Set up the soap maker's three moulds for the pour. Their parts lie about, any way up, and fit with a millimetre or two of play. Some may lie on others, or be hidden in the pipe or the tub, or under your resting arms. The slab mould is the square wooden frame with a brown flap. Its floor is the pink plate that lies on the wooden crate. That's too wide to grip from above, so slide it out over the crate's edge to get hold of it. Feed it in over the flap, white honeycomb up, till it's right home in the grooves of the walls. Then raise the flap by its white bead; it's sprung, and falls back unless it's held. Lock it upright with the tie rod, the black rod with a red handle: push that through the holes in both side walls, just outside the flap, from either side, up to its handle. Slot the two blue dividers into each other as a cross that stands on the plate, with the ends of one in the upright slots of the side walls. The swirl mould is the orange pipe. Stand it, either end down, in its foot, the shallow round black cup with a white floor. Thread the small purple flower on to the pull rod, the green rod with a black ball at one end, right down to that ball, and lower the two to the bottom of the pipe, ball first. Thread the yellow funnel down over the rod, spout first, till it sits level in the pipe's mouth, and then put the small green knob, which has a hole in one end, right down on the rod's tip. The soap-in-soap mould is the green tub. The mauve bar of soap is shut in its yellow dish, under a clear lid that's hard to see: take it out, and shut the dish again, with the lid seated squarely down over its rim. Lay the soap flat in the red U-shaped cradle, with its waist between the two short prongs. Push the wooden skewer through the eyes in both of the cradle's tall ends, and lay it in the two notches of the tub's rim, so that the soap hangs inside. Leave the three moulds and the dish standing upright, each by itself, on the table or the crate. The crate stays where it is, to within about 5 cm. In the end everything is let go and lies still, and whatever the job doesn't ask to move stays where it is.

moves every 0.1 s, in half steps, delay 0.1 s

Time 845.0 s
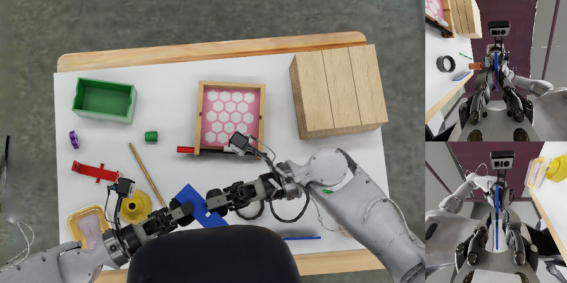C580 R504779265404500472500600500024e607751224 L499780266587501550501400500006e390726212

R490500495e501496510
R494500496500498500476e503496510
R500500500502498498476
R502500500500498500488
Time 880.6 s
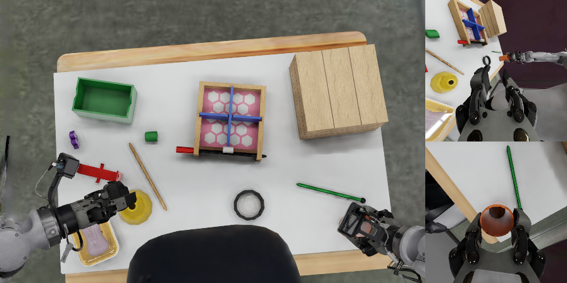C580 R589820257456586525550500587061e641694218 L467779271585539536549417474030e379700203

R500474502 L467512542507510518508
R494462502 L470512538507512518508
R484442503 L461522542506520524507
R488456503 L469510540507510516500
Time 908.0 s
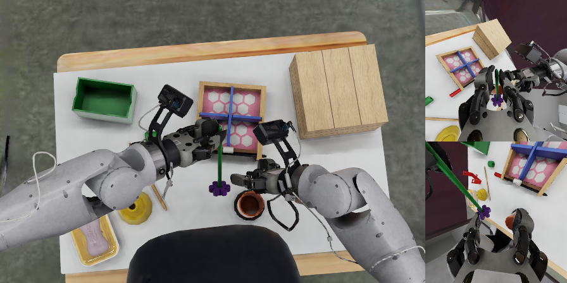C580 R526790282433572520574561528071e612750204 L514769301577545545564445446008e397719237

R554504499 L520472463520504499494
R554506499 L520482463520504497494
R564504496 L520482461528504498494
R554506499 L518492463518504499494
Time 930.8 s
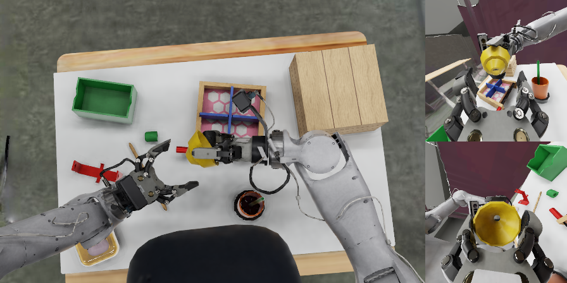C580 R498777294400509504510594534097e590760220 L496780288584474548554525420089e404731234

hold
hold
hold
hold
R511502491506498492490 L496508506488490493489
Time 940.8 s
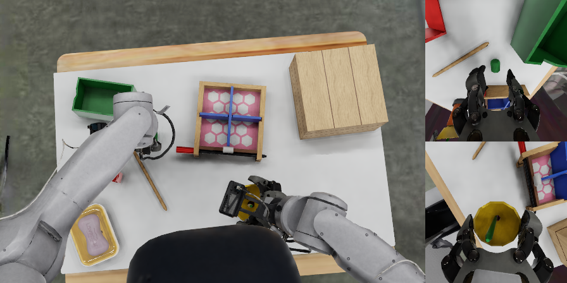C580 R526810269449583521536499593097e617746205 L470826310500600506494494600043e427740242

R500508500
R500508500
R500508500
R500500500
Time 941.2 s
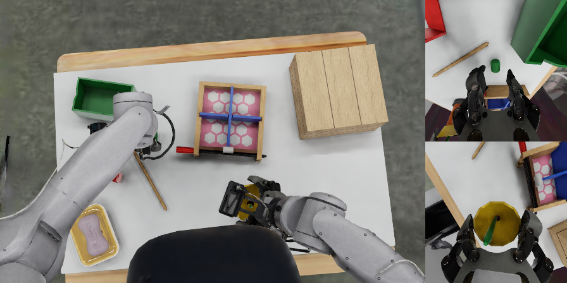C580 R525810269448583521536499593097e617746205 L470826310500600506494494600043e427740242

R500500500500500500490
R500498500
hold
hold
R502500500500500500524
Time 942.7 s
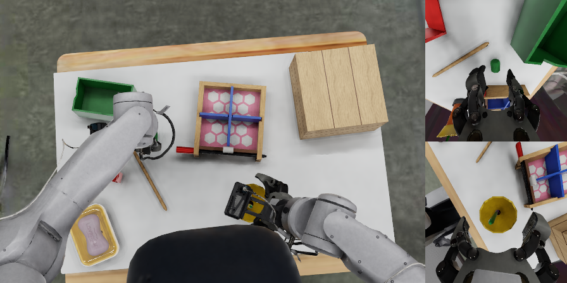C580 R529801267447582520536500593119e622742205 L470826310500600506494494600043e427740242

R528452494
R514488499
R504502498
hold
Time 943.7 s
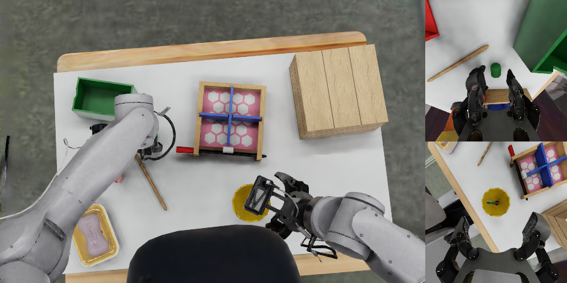C580 R537792267445581520544509589119e630732203 L470831310500600505494495600043e429740243

R545498517481526511500 L500516502e499484518
R545500517479528511500 L492502501
R545500517479528509500 L494500502
R545500517481526509500 L496500502
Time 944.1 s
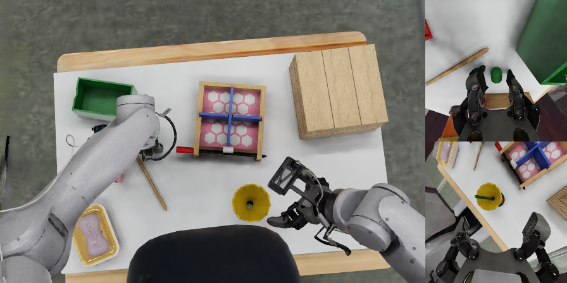C580 R545791270441579519559526576119e633727201 L470834310500600505494495600043e430739245

R543498517481526511500
R545498517481528511500 Le493486512
R545498517481528511500 Le493484514
R543500515479526511500 L492498501
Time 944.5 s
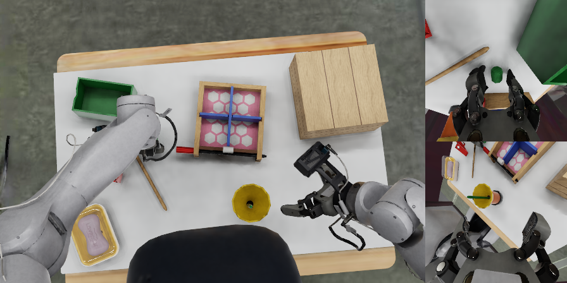C580 R553789273438576519569541559119e634724198 L470834310500600505494495600043e430738246

R539500514481524511500
R535500514485522509500
R529500510488518507500
R516502505494510504500 Le495484514
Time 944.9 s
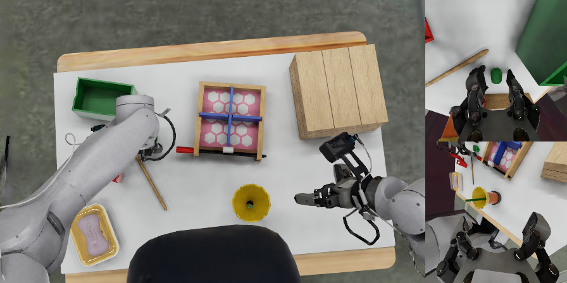C580 R560789276436574520574553542119e633724195 L470834310500600505494495600043e429737247

R514502505494508502500 Le495484514
R514500505494508504500 L498500504
R516498507494510504500
R514500505494510504500
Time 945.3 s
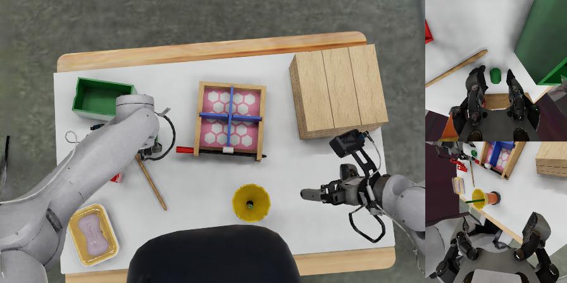C580 R562789277435573521575556535119e633724194 L469834310499600505494495600043e429735248

R514500505494508504500
R514500505492508503500
R510500505496506502500e494510496
R506500504e494510496 L500500500500500500468e497488510
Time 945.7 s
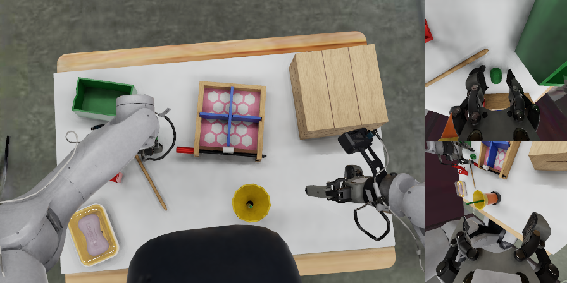C580 R565789278435573521575560528119e632725193 L470834310500600505494495600043e429735248

L500500500500500500468e497488510
L494498502500500502480
L498500500498500500487
L500502498498500500487
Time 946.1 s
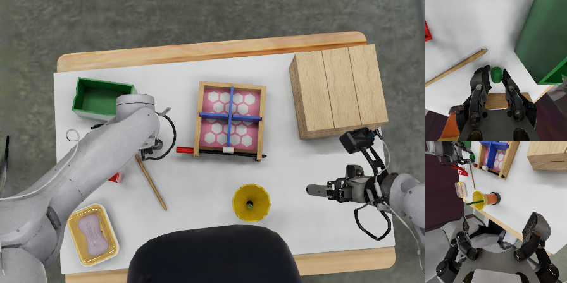C580 R565789278435573521575560527119e632726193 L469834310499600504494496600024e429734250

L502500500500500498487
hold
hold
hold
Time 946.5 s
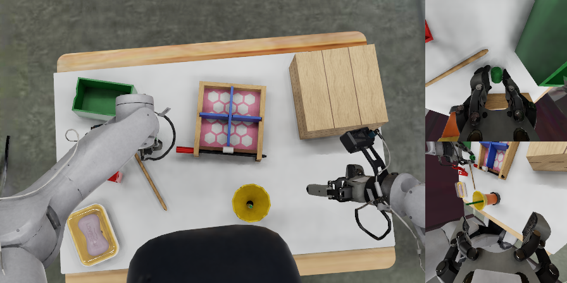C580 R565789278435573521575560527119e632726193 L470834310500600504494496600024e428734250

hold
L500482500
L498464500
L498440504
L500424504
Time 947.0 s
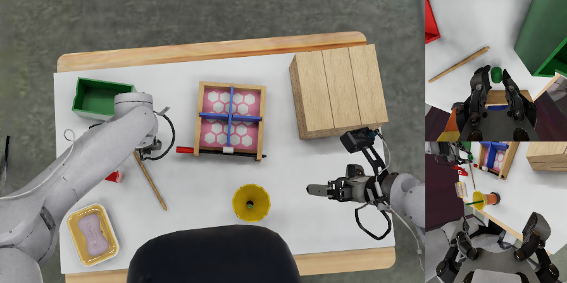C580 R565789278435573521575560527119e632726193 L469830310500600504494496600024e426732250

L502450504
L502482504
hold
hold
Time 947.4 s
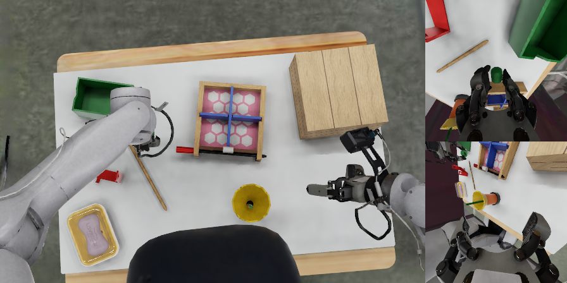C580 R565789278435573521575560527119e632726193 L470822310500600505494496600024e421730249

hold
L512486505510512501490
L525472510522524501490
L534466506526528502490
L532466504526530502490
L530468502526530502490
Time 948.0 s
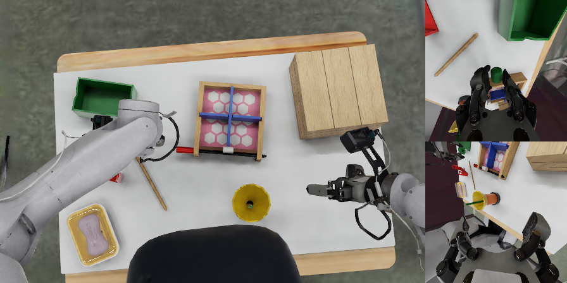C580 R565789278435573521575560527119e632726193 L474816312501598520510480598024e418729248

L530470500526528504490e480482501
L530472494526528506490e482484501
L531472492526528506490
L531476488526526506490
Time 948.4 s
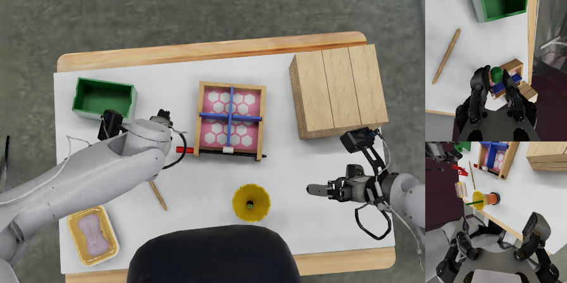C580 R565789278435573521575560527119e632726193 L480810313503592538530463588024e414726247

L531476484528526508490
L531478480528526508490
L529482478528524508490
L530484476527524510490
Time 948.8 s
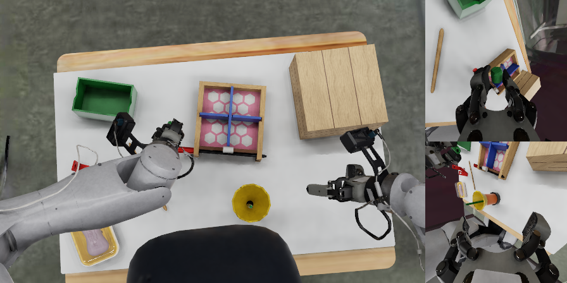C580 R565789278435573521575560527119e632726193 L487804310507583556547448571024e412726246

L532484472527524510490
L532484472528524508490
L532486470528524508490
L530486472527524510490
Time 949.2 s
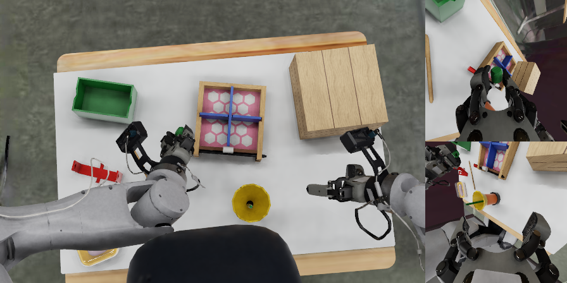C580 R565789278435573521575560527119e632726193 L493800306513569571561438549024e412727246

L532486472527524510490
L534484472527524510490
L534482472527524510490
L534482474527524510490
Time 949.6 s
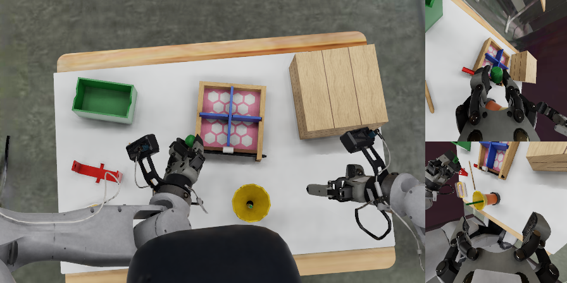C580 R565789278435573521575560527119e632726193 L499796302522554581572435524024e413727246

L534482474527524510490
L534482476528524508490
L532484476529524510490
L530486476529524512490
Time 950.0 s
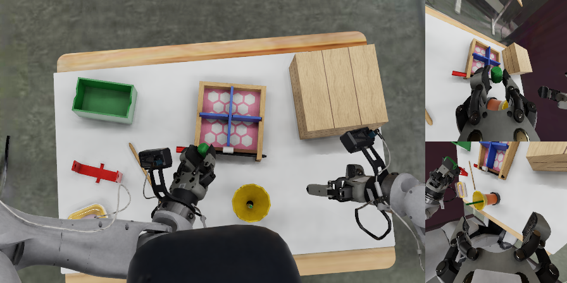C580 R565789278435573521575560527119e632726193 L506791297534538586578437497024e415728247

L530488474527524510490
L530486474529524510490
L530486472529524512490
L530488470529522514490e512508501
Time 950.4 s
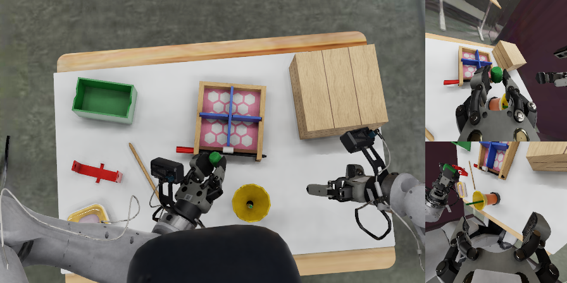C580 R565789278435573521575560527119e632726193 L512788291546522586579446471024e419728249

L530488468529522514490e510510499
L530494462527522514490
L530494462527522514490
L530492462529522514490
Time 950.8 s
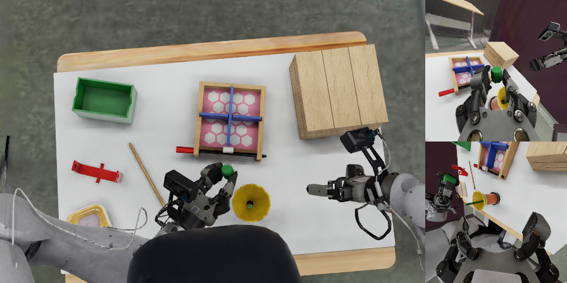C580 R565789278435573521575560527119e632726193 L518785284558510581577463449024e421729250

L531492458529522516490
L531494456529522516490e512506501
L529496458525520514490e508506499
L516504475513512509490
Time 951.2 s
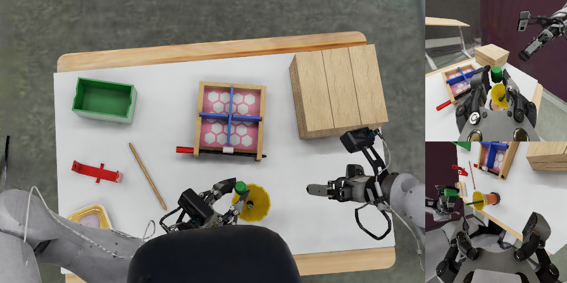C580 R565789278435573522575560527119e632726193 L525782275570500572571484431024e425729252

L515500477513510509490
L515498477515510509490
L516498475514512507490
L513500483512510507490
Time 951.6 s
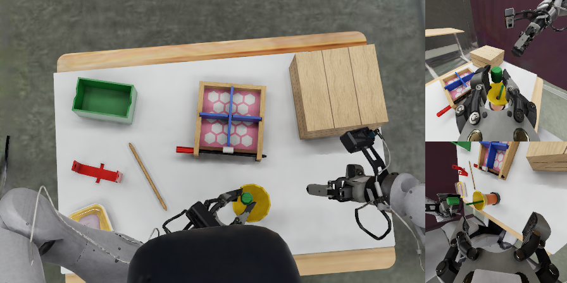C580 R565789278435573522575560527119e632726193 L528782270575497566566495425024e427729253

L509500491508506504490e498502498
L506504492506504504490e497508492
L502510496506502504490
L504512494506502502490
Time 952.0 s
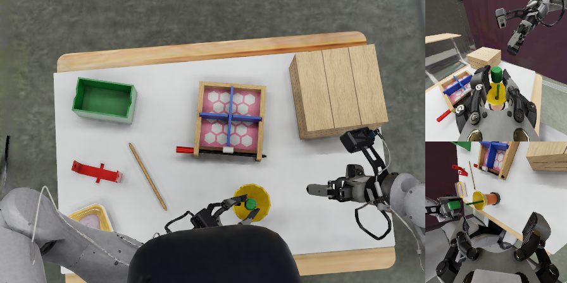C580 R565789278435573522575560527119e632726193 L530782268578496562562501422024e428730253

L506514492504504502490
L506512492504504502490
L504506496
L502502498
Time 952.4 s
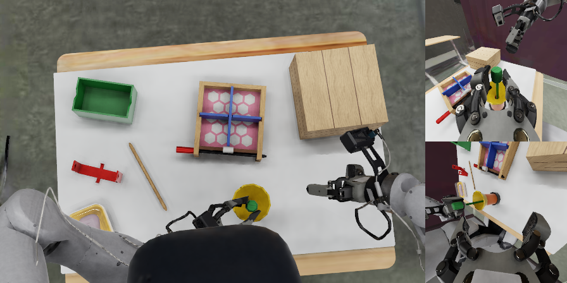C580 R565789278435573522575560527119e632726193 L530784267579496561561504421024e429731252

hold
hold
L500506498
L500512498
L500514498
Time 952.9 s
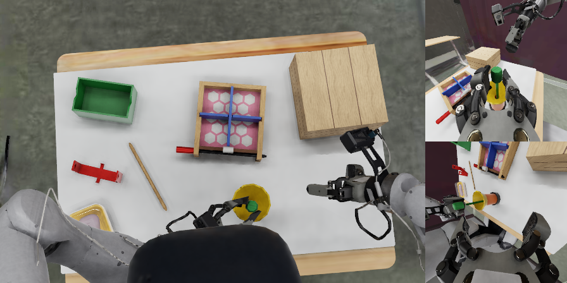C580 R565789278435573522575560527119e632726193 L530785267579496561561505421024e429731252

L502512498
L502512500
L502514500
L500514500
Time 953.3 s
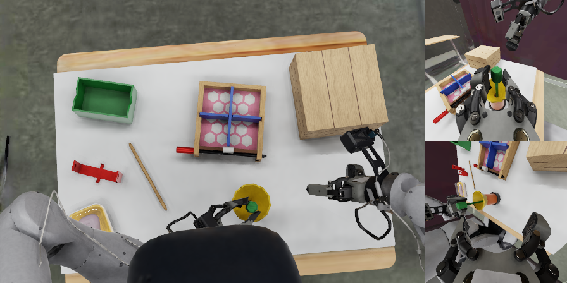C580 R565789278435573522575560527119e632726193 L531788267579496561561505421024e430733251

L502514500e495514486
L502512500e495514486
L498514504
L498512504
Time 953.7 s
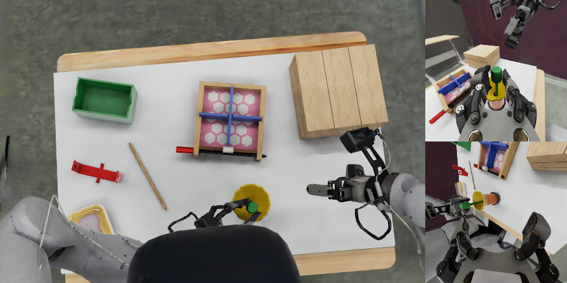C580 R565789278435573522575560527119e632726193 L531791266580496560560505420024e430735249

L500510502
L502506502
L502504502
L502506502
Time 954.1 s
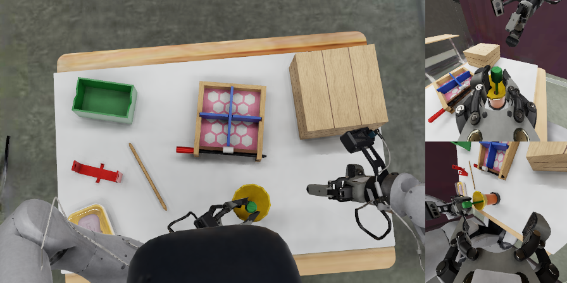C580 R565789278435573522575560527119e632726193 L531793267580496560561505421024e431736248

L502508500
L500500500
L500500500500500500490
hold
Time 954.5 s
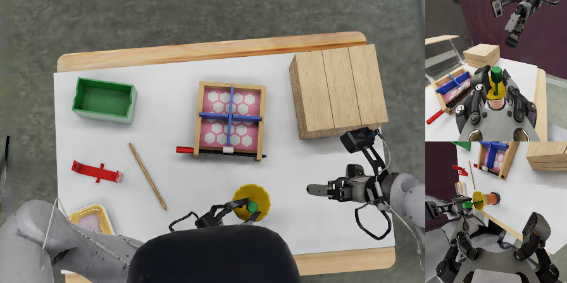C580 R565789278435573522575560527119e632726193 L531793267580495560560505420024e431736248

hold
hold
hold
L500500500500500500519
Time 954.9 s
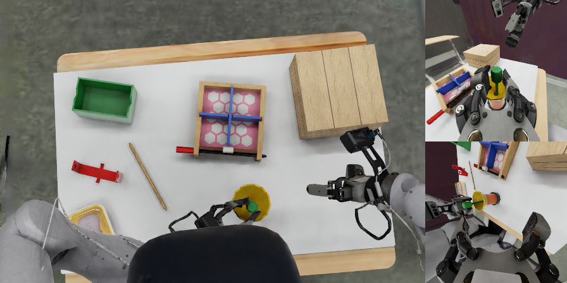C580 R565789278435573522575560527119e632726193 L531793267580495560560505420024e431736248

L500500500500500500519
L500500500500500500514
hold
hold
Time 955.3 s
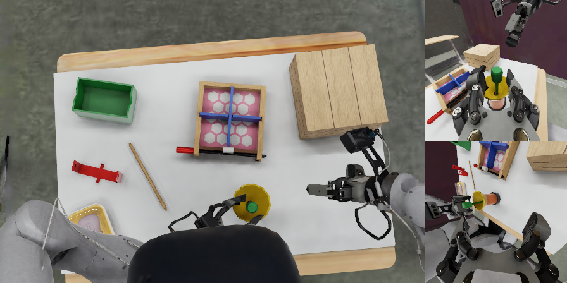C580 R565789278435573522575560527119e632726193 L531793267580495560560505420042e430736248

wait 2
L477496483
L452492465
L439492456
L464494474
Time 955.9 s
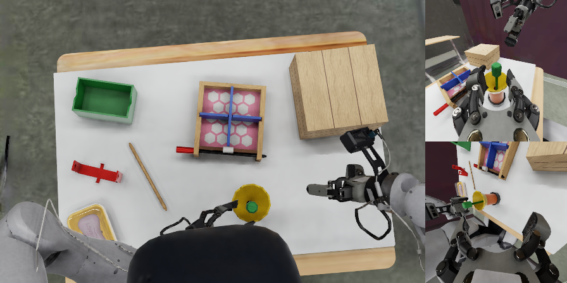C580 R565789278435573522575560527119e632726193 L525792262580494560560505420042e427735247

L461502482502510506500
L443504478503520512500e449460507
L449508487503514512500e454466503
L454512495503516514517
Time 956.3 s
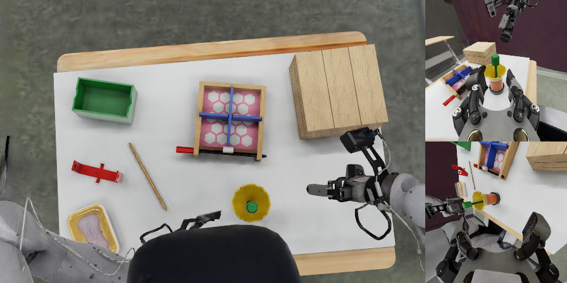C580 R565789278435573522575560527119e632726193 L516792257585498553553509416042e419730248

L454516491505528520517
L442520498508530525524
L444518498507530522516
L442518496507530522518
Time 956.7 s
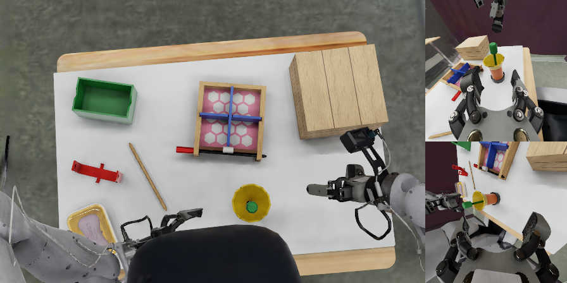C580 R565789278435573522575560527119e632726193 L507796255593509536534517408067e416720253

L442518496509530523510
L442520496507530522506
L444520498507530522500
L444520498509532523500
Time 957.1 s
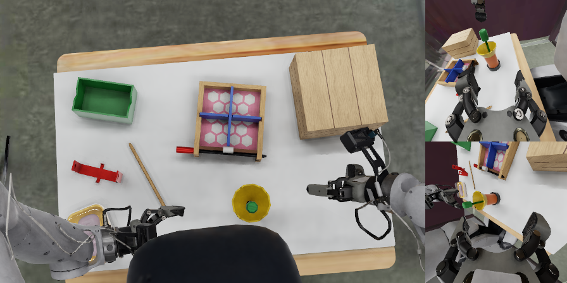C580 R565789278435573522575560527119e632726193 L495800253596522515510524404081e416710258

L444520496509532523500
L442522498507530522500
L442522498507530522500
L442520498509532523500
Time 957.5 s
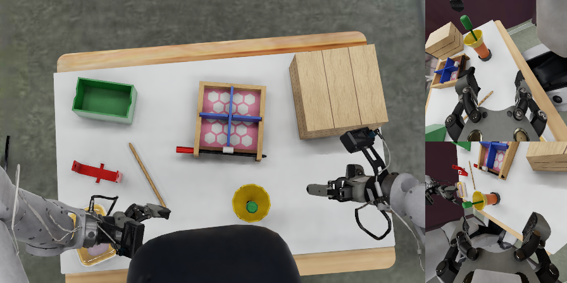C580 R565789278435573522575560527119e632726193 L482805251592539492480528406082e421701263

L444520496509532523500
L442520496507530522500
L442520496507530522500
L442520498507530522500
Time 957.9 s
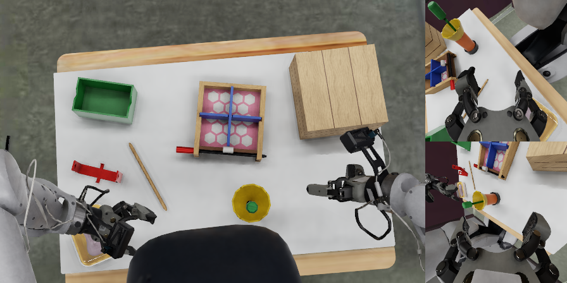C580 R565789278435573522575560527119e632726193 L472809249583551477458528414082e426696266

L444520496507532522500
L442520496507532522505
L442518496507532522505
L442518496507530522515
